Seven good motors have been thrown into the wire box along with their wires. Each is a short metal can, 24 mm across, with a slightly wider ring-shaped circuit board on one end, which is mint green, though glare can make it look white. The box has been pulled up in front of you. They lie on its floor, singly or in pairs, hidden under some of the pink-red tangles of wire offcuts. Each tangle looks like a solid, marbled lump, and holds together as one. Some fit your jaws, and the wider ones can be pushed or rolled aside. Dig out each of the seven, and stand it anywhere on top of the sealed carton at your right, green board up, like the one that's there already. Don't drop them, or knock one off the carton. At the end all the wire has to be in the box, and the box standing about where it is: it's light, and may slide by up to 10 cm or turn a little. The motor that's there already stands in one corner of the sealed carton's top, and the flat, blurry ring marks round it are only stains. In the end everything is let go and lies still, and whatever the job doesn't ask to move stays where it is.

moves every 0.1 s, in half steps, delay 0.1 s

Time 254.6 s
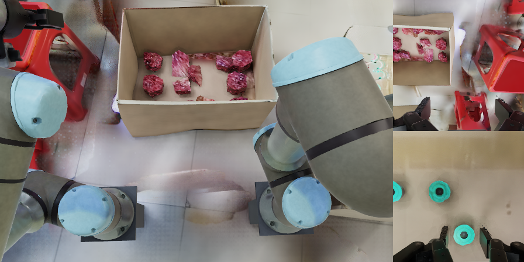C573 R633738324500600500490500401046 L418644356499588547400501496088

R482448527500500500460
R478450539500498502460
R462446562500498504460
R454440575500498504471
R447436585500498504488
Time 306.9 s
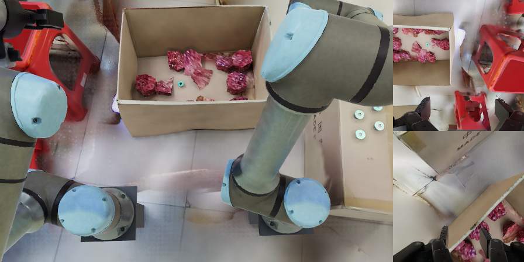C573 R578743412504600497431501428046 L418644356499588547400501496088

R332620564502484502500
R299644553502482504500
R321628542500482502500
R325630516500484502500
R306644495502482502500
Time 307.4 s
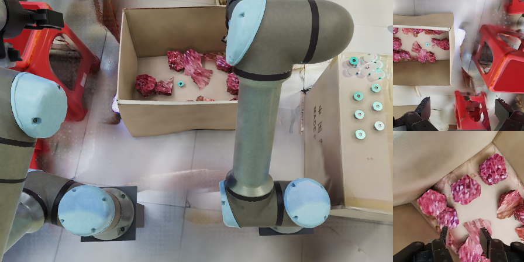C573 R537772426503600499442501419046 L418644356499588547400501496088

R328626492502484502500
R351616473500486502500
R350620463500486502500
R317648443500484504500
R369612446500488502500
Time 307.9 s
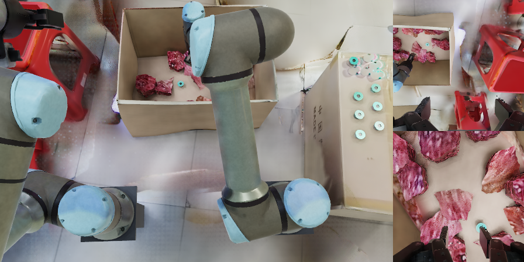C573 R497802422501600500453501412046 L418644356499588547400501496088

R422570461500494502500
R467532482
R492510496
R500502500
hold
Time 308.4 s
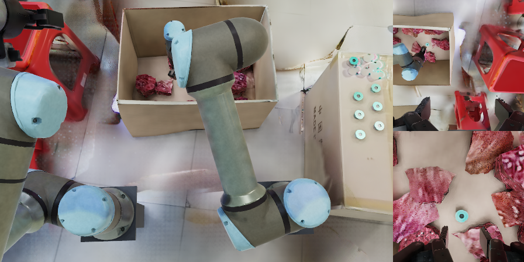C573 R483814416500600500456500410046 L418644356499588547400501496088

R500502496
R500502496
R500502498
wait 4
R500514500
R500524500
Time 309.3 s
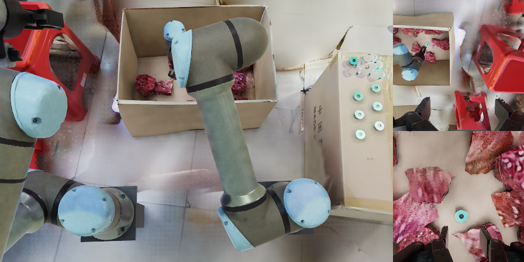C573 R483814416500600500456500410046 L418644356499588547400501496088

R500534500
R500532500
R500532500
R500532500
R500522500
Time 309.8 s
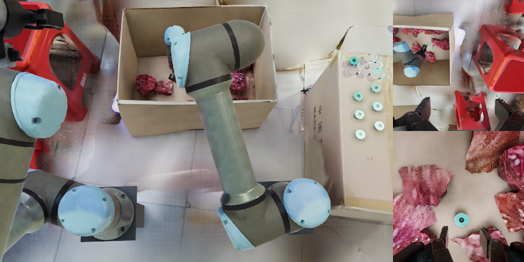C573 R483821415500600500456500410046 L418644356499588547400501496088

R500522500498498500500
R500524502
R500534500
R502532500
R502530500
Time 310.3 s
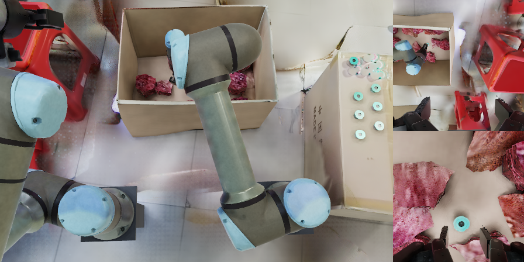C573 R483828415500600499457499410046 L418644356499588547400501496088

R500526502
R500524502
R500522502
R502520500
R502518500
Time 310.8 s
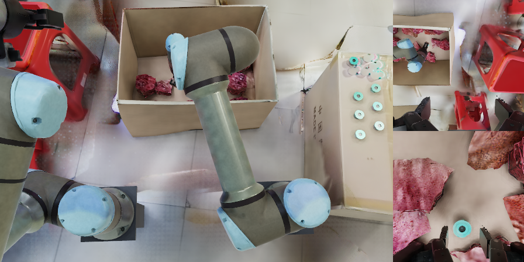C573 R483833415500600499457499410046 L418644356499588547400501496088

R502516502
R500514502
R500512502
R500510500
R500510502
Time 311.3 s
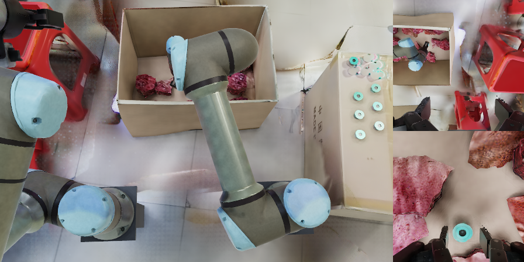C573 R483837415500600499457499410046 L418644356499588547400501496088

R500510502
R500510502
R502508500
R502506500
R500506502
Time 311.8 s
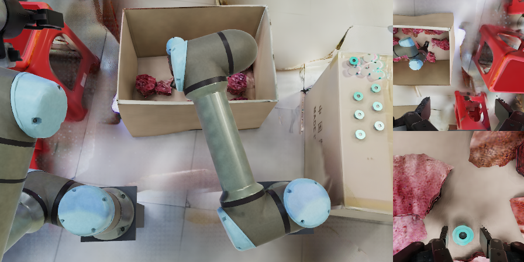C573 R483839415500600499457499410046 L418644356499588547400501496088

R500506502
R500506502
R502506500
R502506500
R500504502
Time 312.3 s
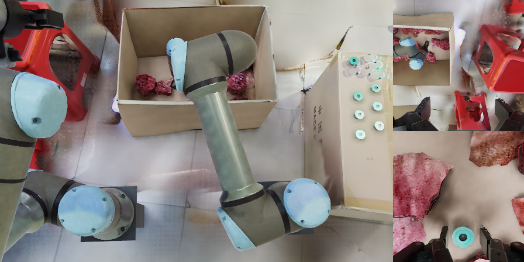C573 R483840415500600499457499410046 L418644356499588547400501496088

R500504502
R500504502
R502506500
R502506500
R500504502
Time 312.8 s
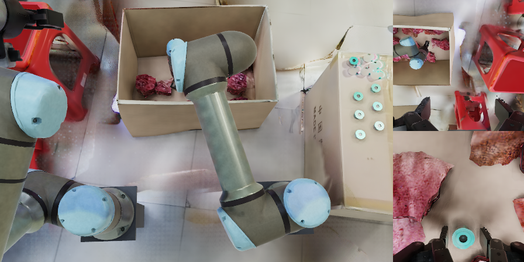C573 R483841415500600499457499410046 L418644356499588547400501496088

R500502502500500500460
R500500502500500500460
R502500500500500500460
R502500500500500500470
R502500500500500500470
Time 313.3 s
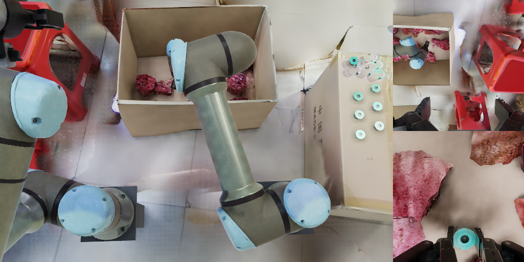C573 R483842415500600499457499410030 L418644356499588547400501496088

R500500500500500500470
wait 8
R500472500
R500444500
R504402502
R506382504
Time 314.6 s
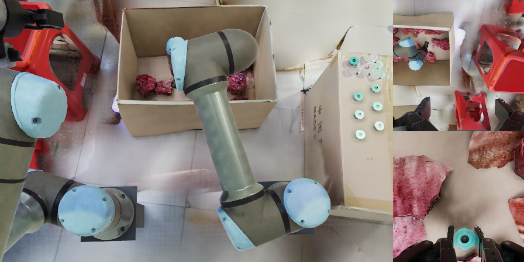C573 R484836415500600499457499410030 L418644356499588547400501496088

R528378498
R546386493
R573402484
R581412483
R591420479
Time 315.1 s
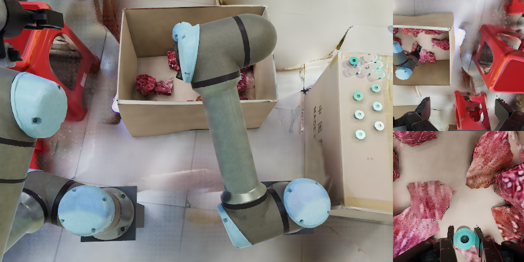C573 R493812412500600499457499410030 L418644356499588547400501496088

R593420479
R595418477
R595420477
R596420475
R598422476
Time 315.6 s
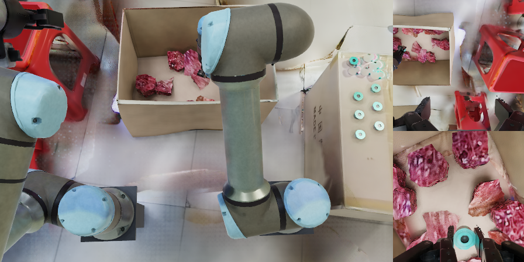C573 R515794406500600499457499410030 L418644356499588547400501496088

R598422476
R596422475
R596422475
R596422475
R598422476
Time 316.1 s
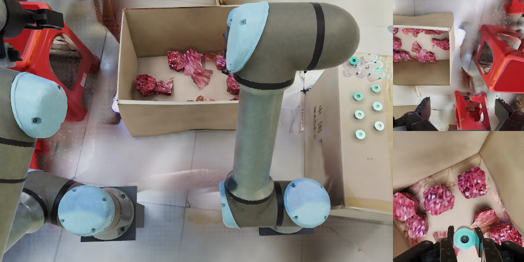C573 R535779400500600499457499410030 L418644356499588547400501496088

R598422476
R598422476
R596424473
R596424473
R598424474
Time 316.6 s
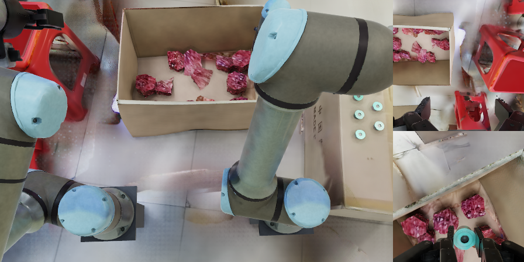C573 R559760394500600499457499410030 L418644356499588547400501496088

R598422476
R598422474
R596424473
R598424474
R590430475
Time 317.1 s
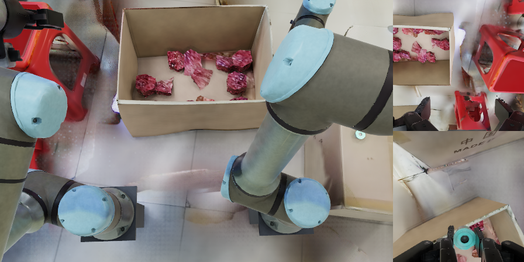C573 R582743387500600499457499410030 L418644356499588547400501496088

R583434479
R549460489
R520480497
R500496502
hold
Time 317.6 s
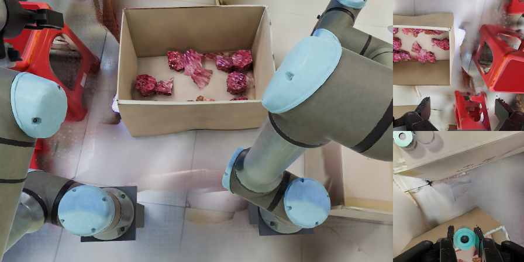C573 R594733384500600499457499410030 L418644356499588547400501496088

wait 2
R526502499
R591516493
R670534478
R717548456
R708548440
R647534446502502500490
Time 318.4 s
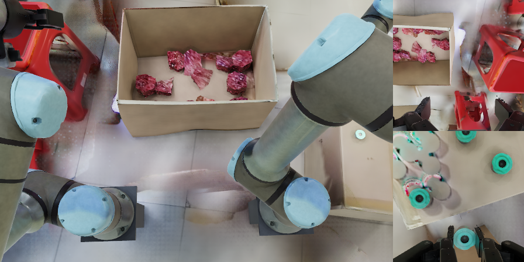C573 R619738380500600499457499410030 L418644356499588547400501496088

R570516472
R516506493
R498504500
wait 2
R498504500
R500506500
R500506500
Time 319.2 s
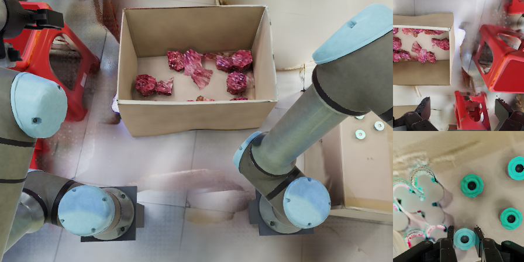C573 R638742374500600500456500410030 L418644356499588547400501496088

R500506498
R500506498
R500506498
R500506500
R500506500
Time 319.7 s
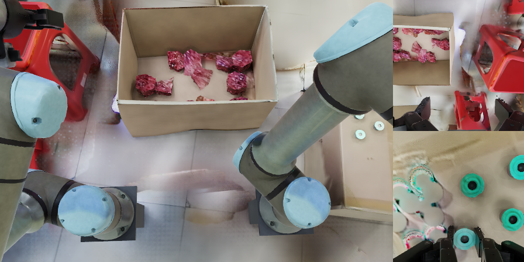C573 R638743374500600500456500410030 L418644356499588547400501496088

R500506500
R500506500
R500500500
hold
hold
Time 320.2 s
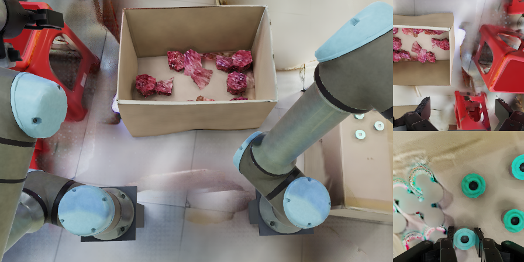C573 R638744374500600500456500410030 L418644356499588547400501496088

R500496500
R500494500
R500492500
R502494502
R502496502
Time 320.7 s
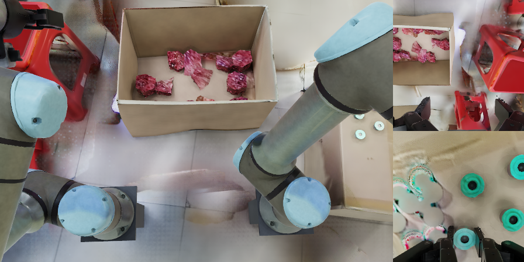C573 R637744374499600500456500410030 L418644356499588547400501496088

hold
hold
hold
R500498500500500500516
R500498500500500500516
R500498500500500500516
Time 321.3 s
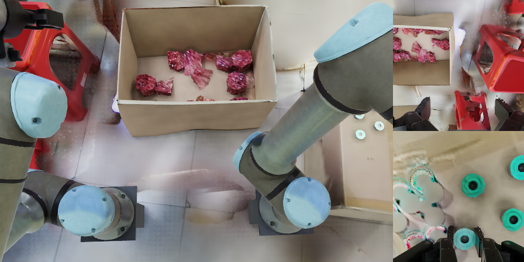C573 R638743374500600500456500410033 L418644356499588547400501496088

R502498500500500500511
hold
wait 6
R500474500
R498448500
R506416492
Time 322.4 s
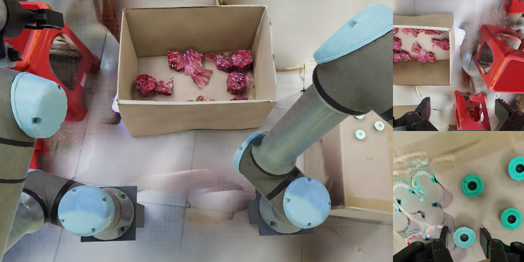C573 R638741374499600500456500410046 L418644356499588547400501496088

R511404483
R526396465
R533398454
R539400446
R537400446
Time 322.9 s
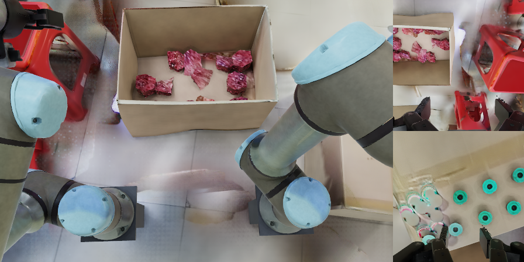C573 R641721368499600500456500410046 L418644356499588547400501496088

R537400446
R537402444
R535414452
R530426458
R517458477
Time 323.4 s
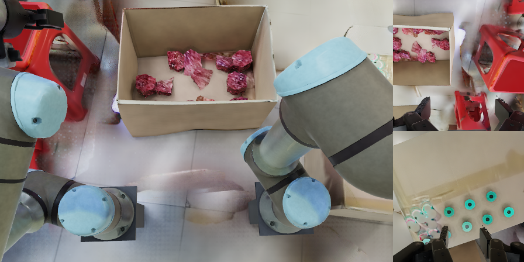C573 R650698356499600500456500410046 L418644356499588547400501496088

R507482490
hold
hold
hold
hold
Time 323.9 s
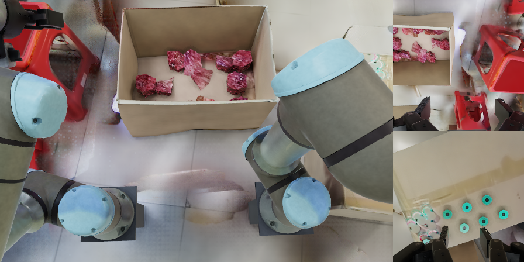C573 R652693353500600500456500410046 L418644356499588547400501496088

hold
hold
hold
hold
hold
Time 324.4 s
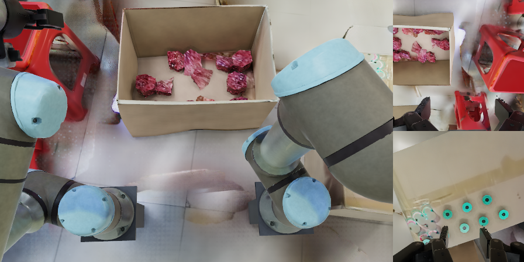C573 R652693353500600500456500410046 L418644356499588547400501496088

hold
hold
hold
hold
hold
